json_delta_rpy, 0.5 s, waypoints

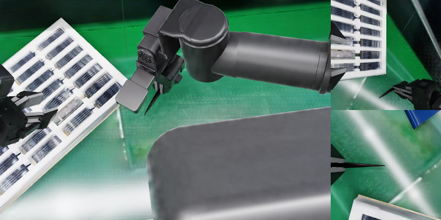R 416 31 48, 0 -1 -100, 60 80 0, 7. L 365 273 118, 45 -57 -69, -78 -63 0, 39. Camera 45 66 881, 35 -4 -94, -11 -99 0

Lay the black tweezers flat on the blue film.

{"right": {"position": {"x": -60.3, "y": -7.0, "z": 29.8}, "rotation": {"roll": 0.8, "pitch": 0.1, "yaw": -1.0}, "grip": 0.00}, "left": {"position": {"x": -0.8, "y": 1.9, "z": 4.1}, "rotation": {"roll": 0.1, "pitch": -0.1, "yaw": 0.0}, "grip": 0.37}}
